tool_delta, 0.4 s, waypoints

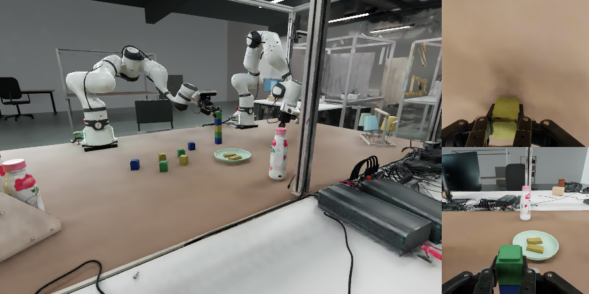R -19 213 1336, 51 29 -81, -85 0 -53, 32. L 354 365 1373, -20 98 8, -38 0 -92, 32. Camera 386, 0 29 96, 100 0 0

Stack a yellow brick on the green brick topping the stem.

R495500501500500500468 L481503445501500506468
